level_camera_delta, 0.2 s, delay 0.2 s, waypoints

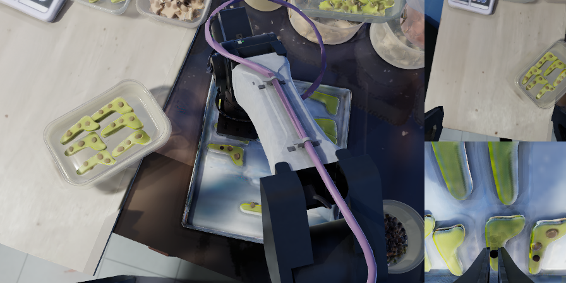R 47 718 233, 0 100 0, -18 0 -98, 6. L -339 428 199, 8 88 47, 98 1 -19, 90. Camera 756, 0 96 27, 100 0 0

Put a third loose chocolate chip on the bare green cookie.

R501500497499501500495 L500500500
